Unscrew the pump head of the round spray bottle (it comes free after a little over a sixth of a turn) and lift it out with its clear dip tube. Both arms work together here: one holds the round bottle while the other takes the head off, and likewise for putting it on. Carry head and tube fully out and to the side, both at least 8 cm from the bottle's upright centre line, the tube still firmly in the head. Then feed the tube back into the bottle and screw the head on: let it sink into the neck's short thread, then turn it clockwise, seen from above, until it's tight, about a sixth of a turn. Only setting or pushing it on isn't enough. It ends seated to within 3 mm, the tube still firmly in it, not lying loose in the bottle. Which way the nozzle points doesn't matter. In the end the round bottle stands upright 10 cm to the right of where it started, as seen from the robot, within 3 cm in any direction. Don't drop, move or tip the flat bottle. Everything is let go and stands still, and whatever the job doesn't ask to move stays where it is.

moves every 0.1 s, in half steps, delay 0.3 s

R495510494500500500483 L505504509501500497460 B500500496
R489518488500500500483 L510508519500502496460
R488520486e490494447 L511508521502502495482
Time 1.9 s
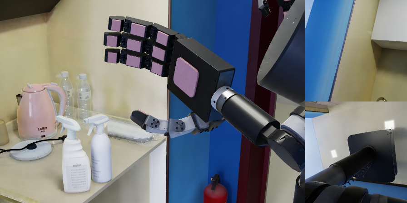C520 R611564645450582526574557463117e628549609 L487567442432563538556578471122e554531338 E500558

R488518486e487492441 L510506519502502495478e541514510
R487520480 L510506519500502496500e550516510
R487520484499498503500 L514508518500500496500
R487520484500498504500 L511508521502500495500
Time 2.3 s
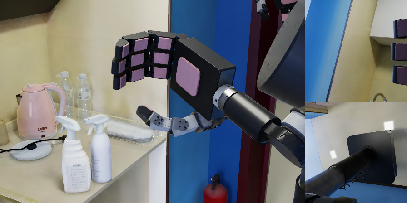C520 R609568644450582527574557463100e628549603 L489568446435565539558576471060e555533340 E500558

R488518486502498504500 L510508519502500495500
R490518485500498504500 L510508519502502495500e526512511
R490520485499498507500 L511508521501502493500e531512511
R488520486502498508500 L512508519
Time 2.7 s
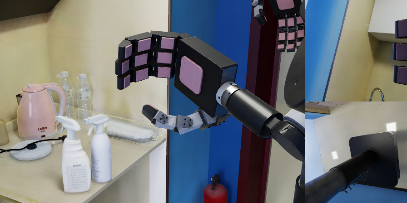C520 R605572640448581526572559464100e630550597 L491570450437567539561574471061e562536342 E500558

R490520485502498508500 L511506521502502495500
R490520485502496508500e533514498 L511508521502502495500
R490520485502496508500e539516505 L510508519502500495500
R492520489502496508500 L511508521502502495500
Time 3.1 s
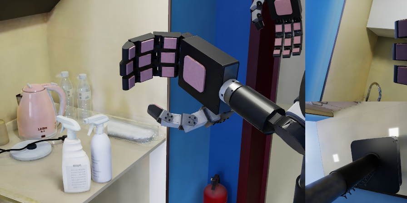C520 R602576637443577526569563465100e634551592 L494571454441570540564571470061e566538345 E500558

R491520487500498509500 L511506521502502495500
R490520485501498511500 L511506521502500495500e524512515
R490520485503496514500e549514495 L511508521502500495500e524512516
R491520482501494515500e556516500 L510508519502502495500
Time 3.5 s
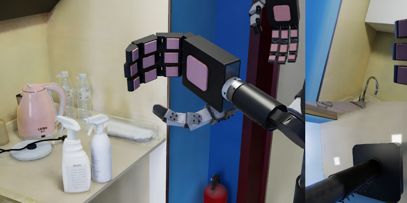C520 R599580634437573526565569468100e642554590 L496573458444572542566569470061e567540347 E500558

R493520488502494512500 L510506519502502495500
R491520487502496512500 L511508521500500496500
R490520485502496512500 L511508521502500495500
R492522484503496514500e556506491 L511508521502502495500
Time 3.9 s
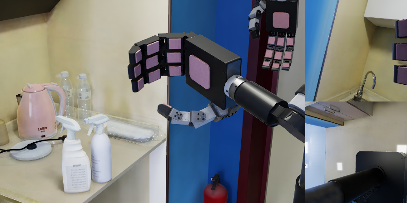C520 R597584631429566525559575471100e650555588 L498574462447573543568567471061e570542350 E500558

R492522484503496514500e562506497 L508506520502502495500
R495522487502494512500 L510506519502500495500
R492520484500494513500 L511508521502500495500
R492522484502496512500 L511508521501502493500
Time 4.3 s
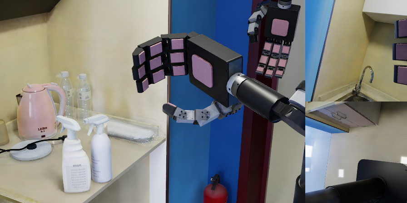C520 R593589628420555524549583474100e662556583 L501576467451575544571564471061e573544353 E500558

R493522486502496512500 L511506521
R492520484502496512500e554496494 L510506519502500495500
R490520485503496514500e554494496 L511508521503500494500
R492522484503494514500 L511508521502502495500
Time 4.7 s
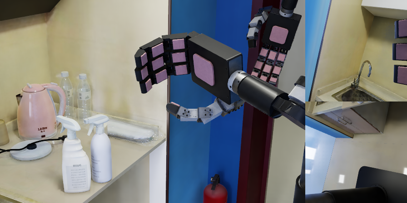C520 R591593625414545522541588478100e673555579 L503578472454577545573561470061e575546356 E500558

R494522485502496512500 L511508521502502495500
R493522486502496512500 L510506519502500495500
R490522485502496512500 L511506521502500495500
R492522484502496512500 L511506521502500495500
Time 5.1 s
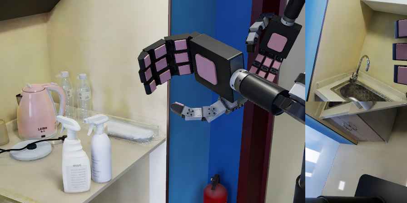C520 R588597622408534520531593481100e684554577 L505580476458578546576558471061e577548360 E500558

R492522484502496512500 L509508522502502495500
R492522484502496512500 L510508519502502495500
R492522484501494515500 L511506521502500495500e519506519
R492522484501494515500 L511506521502500495500e520508521
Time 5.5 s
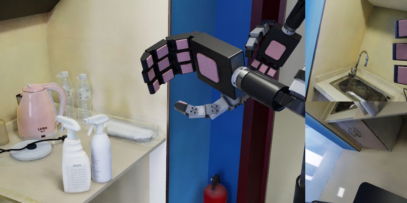C520 R585601619405524518521596483100e693552576 L507581481461579547578556471061e580550364 E500558

R493522486502496512500 L510508519502500495500
R491522487502496512500 L510508519502500495500
R490522485503496514500 L511506521502500495500
R490522485503496514500 L511506521502500495500
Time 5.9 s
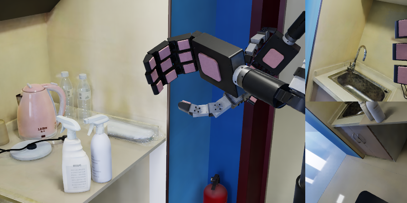C520 R582606616402512515510598485100e700550577 L509582485465580548580553471061e582551367 E500558

R492522484502496512500 L511508521502502495500
R490520485502496512500 L511508521502502495500
R490522485503496514500 L509506522502500495500
R490522485503494514500 L509506522502500495500
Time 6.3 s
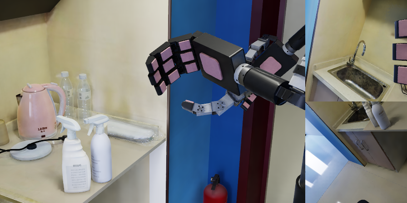C520 R580610613401500513499599488100e704548578 L511584490468581549582550472061e585553371 E500558

R490522485502494512500 L511508521502500495500
R489520488502496512500 L510508519502500495500
R490520485503496514500 L511506521503500494500
R488520486503496514500 L511506521503500494500
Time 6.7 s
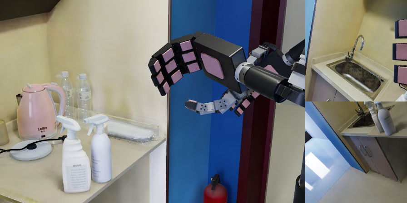C520 R577614610401489509488599489100e706548580 L514586494472582550584547472061e587554375 E500558

R488522486502496512500 L511506521
R488520486503496514500 L511506521502500495500
R488520486503496514500 L511506521503502494500
R488522486503496514500 L510508519502502495500
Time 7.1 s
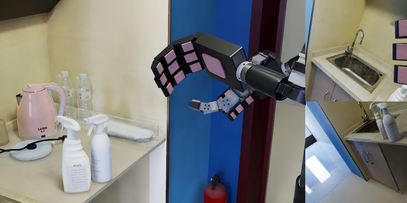C520 R574618608403478506477597491100e704550581 L516587499475582552586543473061e589554379 E500558

R488520486503496514500 L508506520502500495500
R488520486500496513500 L511506521508502494500
R486520487500496513500 L511506521510504493500
R486520487503496514500 L509506522510504493500
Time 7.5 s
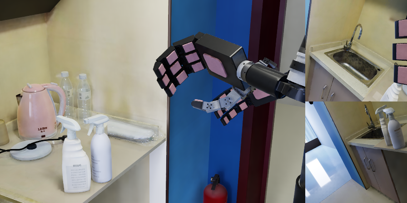C520 R572623604406466502466594492100e700552582 L518589503479582553587540472061e589555383 E500558

R486520487503496514500 L509506522511504492500
R486520487502494512500 L508506520511506494500
R486520487503494514500 L510506519511506494500
R485520490503494514500 L509506522510504493500
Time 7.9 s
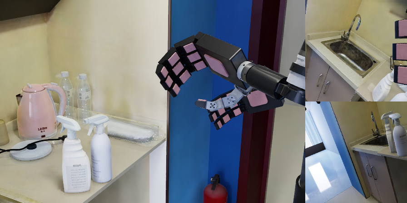C520 R569627601410456498456589492100e692555584 L521591508486579560589536474061e584557384 E500558

R485520490500494513500 L508506520510504493500
R485520488501492515500 L510506519510506493500
R485520488503492514500 L509506522510506493500
R478516493503492514500 L509506522511504494500e500522509
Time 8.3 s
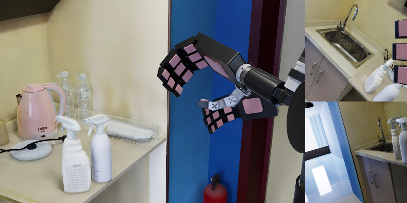C520 R567631598415447494448585492100e682557589 L522592511492575566590534473061e577559384 E500558

R482518491500490513500 L508506520511504494500e518540504
R483524489502490512500 L512514519509506491500
R486526487502490512500 L510512519510506493500
R485526485502488512500 L510510519511506492500
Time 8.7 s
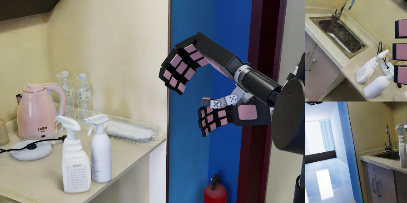C520 R564635595423437488438578489100e660562603 L525593517500568573591530472061e572562386 E500558

R485524485502488512500 L508510520510506493500
R487524484501488511500 L508512520510504493500
R487526484500488509500 L511512521511506492500
R487526484500490509500 L511512521511506492500
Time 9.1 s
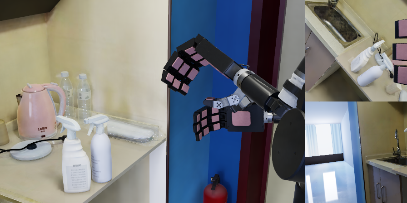C520 R560639593430431481432572485100e652572606 L527595521507562578592526470061e573572386 E500558

R488524486501492506500 L508510520510506493500e512548510
R488524486500492504500 L510510519509506491500e505542509
R488522490499494503500 L509510518508504494500
R490520489499494503500e481526499 L508510519508506494500
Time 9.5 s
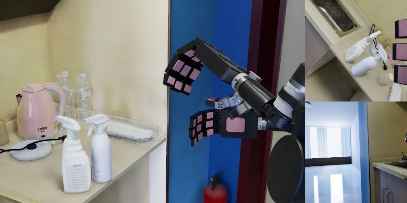C520 R558643590436427476429568480100e650580606 L529597525514556582592523469061e573581387 E500558

R490518489501494502500e479522500 L508508516508506494500
R490516489501494502500 L507506512508504494500
R494514492 L507506512504504495500e492516506
R494514492500498500500 L507506512504504495500
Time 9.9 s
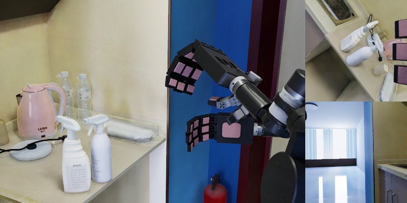C520 R555647587440425473429566476100e648587606 L531598530522549585592519465061e571589389 E500558

R493512490 L504504512507504496500
R494510492500496500500 L503504510505504497500e503514505
R495510494 L505506509e510510506
R494508494 L504506507502500499500
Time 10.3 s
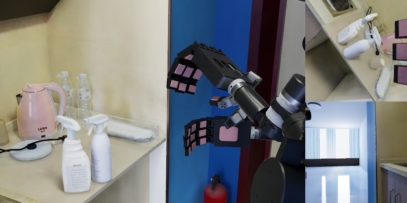C520 R553650585441425471429566474100e646590606 L533599532526543586592517464061e568593390 E500558

R496508493 L504504507504502495500
R497508495 L504504507
R497506495501498502500 L504502507502502499500
R497508495 L505502504504504498500
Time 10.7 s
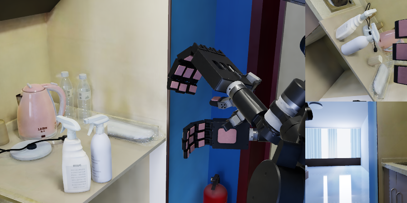C520 R552651584441425471430566473100e645592605 L533600534528541587591517462061e567594391 E500558

R498508496 L503504505
R498504496 Le514506504
R498504496 L501500502502500499500e515504503
R498504496 L503502501
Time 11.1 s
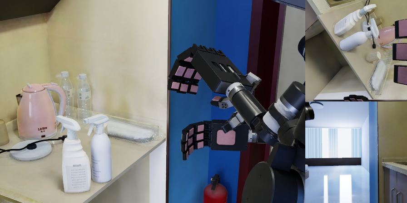C520 R552653584441425470430566473100e645593605 L534600535531538587591515461061e565596392 E500558

R498506496 L505504504501502497500
R498504496 L503502505
R498504496 L502502504502502499500
R498506496 L502502504
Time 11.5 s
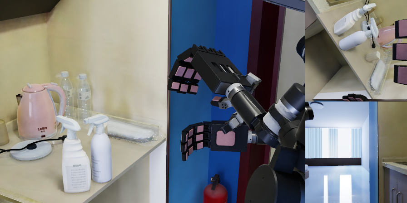C520 R551653583441425470429566473100e644594604 L534600536531537587591515461061e567597392 E500558

R499506498500498500500 L502502504502500499500
R498504496 L503502505
R498504496 L503502505502502499500
R498506496 L502502504e508506503
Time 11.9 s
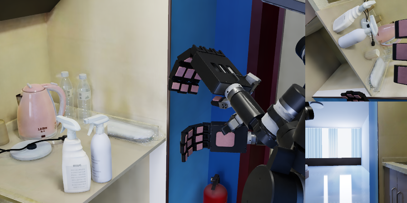C520 R551654583441425470429566473100e644595603 L535601537533536587590515460061e566598393 E500558

R498506496 L502502504502502499500e515506503
R499504498 L503504501
hold
hold
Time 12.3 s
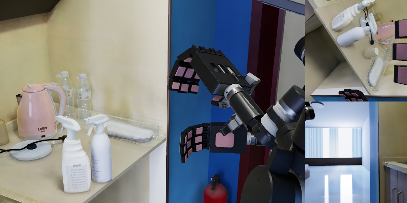C520 R550655582441425470430566473100e644596603 L535601538534534587590514459061e565599394 E500558

hold
B504503498
B507507496
B511509494
B514512493
B516513492
B517514492
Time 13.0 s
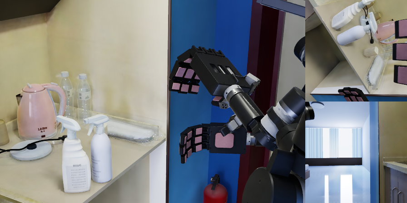C520 R550655582442425469430566473100e644596602 L535601538535534587590514459061e565599394 E500558

B517514492
B517514491
B517514491
B517514491
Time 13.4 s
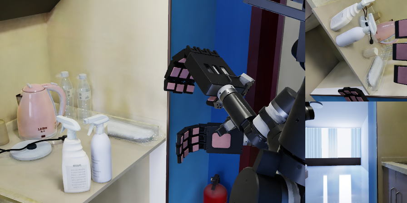C520 R547655582441425470429566474100e641596601 L531601538536534587589514458061e560599393 E500558

B517514491
B517515491
B517515491
B517515491
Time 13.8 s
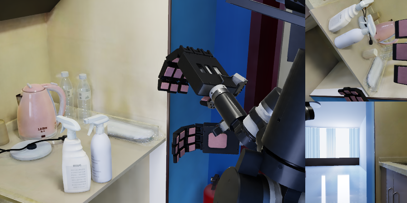C520 R543655582441425471429566475100e637596600 L527601538537534586589514456061e554599393 E500558

B517514491
B517514491
B517514491
B517514491
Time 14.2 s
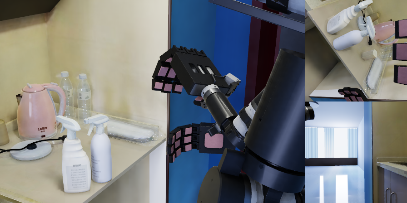C520 R539655582440425472429566476100e634596599 L522601538538534586588514455061e547599393 E500558

B517514491
B517514491
B517514491
B517515491
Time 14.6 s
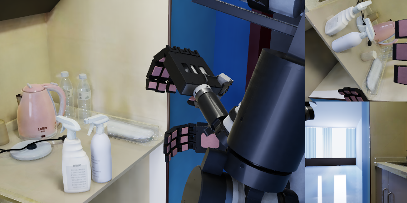C520 R536655582440425473428566477100e631596598 L519601539539534585588514454061e542599394 E500558

B517515491
B517515491
B517514491
B517514491
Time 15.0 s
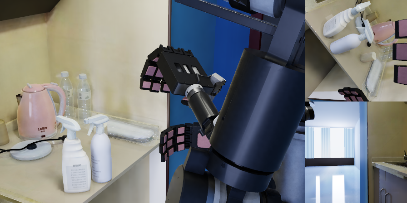C520 R532655583440425474428566478100e627596597 L514601540541534585587514453061e535599394 E500558

B517514491
B517514491
B517514491
B517514491
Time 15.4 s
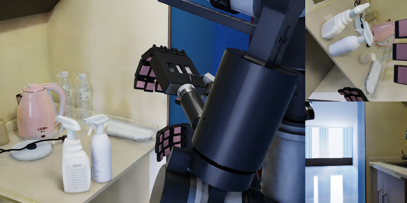C520 R529655583439425475428566479100e624596596 L510601540542534584586514451061e528599394 E500558

B517515491
B517515491
B517515491
B517515491
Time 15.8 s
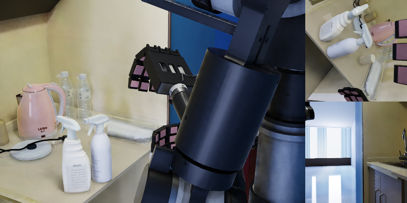C520 R526655584439425475427566480100e621596595 L506601541543534584586514450061e523599395 E500558

B516514491
B516514491
B516514491
B517514491
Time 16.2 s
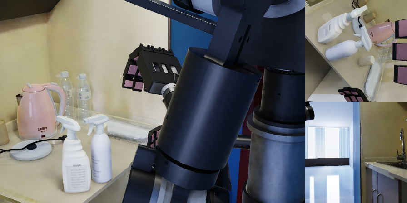C520 R522655584439425476427566481100e617596594 L502601541544534583585514449061e516599395 E500558

B517514491
B517514491
B517515491
B517515491
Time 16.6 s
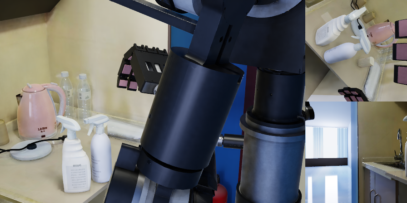C520 R518655584438425477427566482100e614596593 L497601542546534582584514448061e509599396 E500558

B517515491
B517515491
B517514491
B517514491
